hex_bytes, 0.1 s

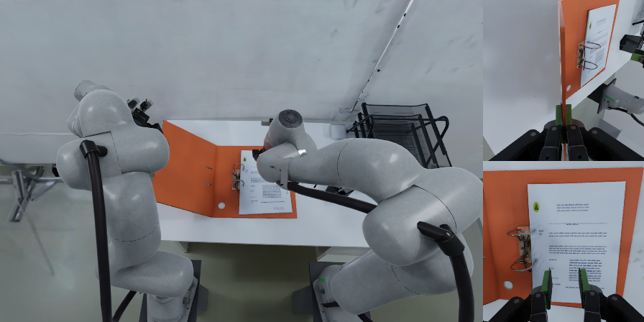R 97 985 523, -12 98 13, 99 11 4, 36. L -304 957 587, 70 67 -23, 69 -72 1, 4. Camera 1144, 0 88 47, 100 0 0

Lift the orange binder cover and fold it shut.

7E77436DF7F386C8009718279038268C88027D1FFD
